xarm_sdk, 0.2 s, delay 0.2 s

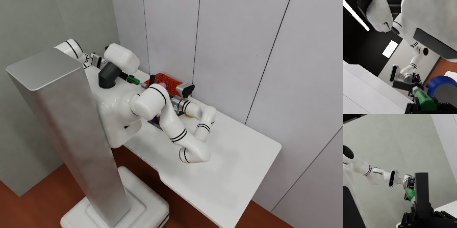R 220 -5 319, -1 100 -2, 94 1 -34, 28. L 216 130 324, -6 -100 6, -56 -1 -83, 28. Camera -392 -618 1027, 55 43 -72, 62 -79 0
right.set_servo_cartesian([220.0, -5.1, 318.7, -93.2, -70.0, 3.9])
right.set_gripper_position(383)
left.set_servo_cartesian([215.5, 129.6, 324.3, -86.2, -33.7, 174.3])
left.set_gripper_position(381)

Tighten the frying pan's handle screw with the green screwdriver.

right.set_servo_cartesian([219.9, -5.2, 318.7, -93.2, -70.0, 3.9])
right.set_gripper_position(0)
left.set_servo_cartesian([213.2, 126.5, 322.8, -90.8, 6.1, 174.9])
left.set_gripper_position(8)
